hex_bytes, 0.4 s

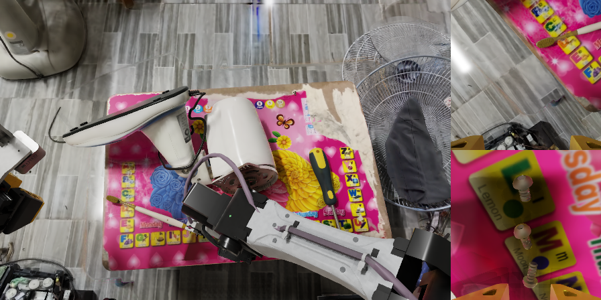R 37 717 60, 5 100 -2, 33 0 94, 20. L -303 506 109, 21 94 26, 80 -1 -60, 40. Camera 739, 0 94 33, 100 0 0

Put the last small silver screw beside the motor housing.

62B8DB5427ED82B90CC9C800800800800800800932
